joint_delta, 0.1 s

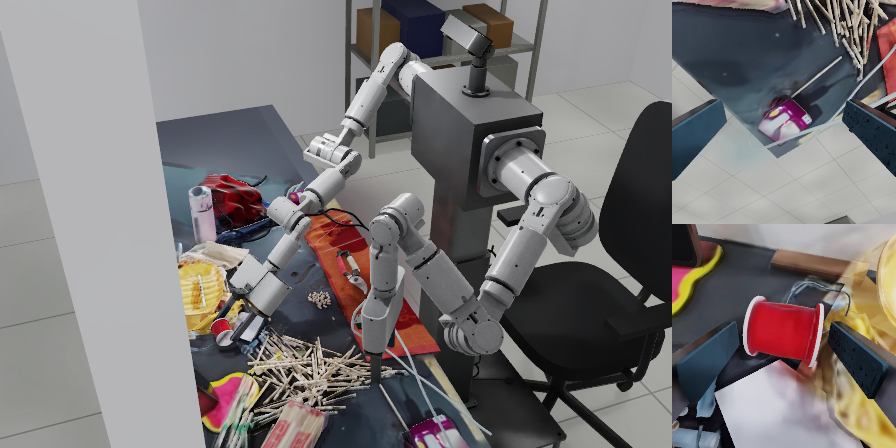R joints -44 113 64 -31 -16 34 27, 656 26 36, 72 23 -65, 32 -95 1, 72. L joints -143 -65 124 -108 -62 133 -16, 414 438 230, -3 1 -100, -62 -78 1, 94. Camera 869 1410 1292, -28 -78 -56, -94 34 0

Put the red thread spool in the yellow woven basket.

R514506513537490477503498 L504501499495499500497500
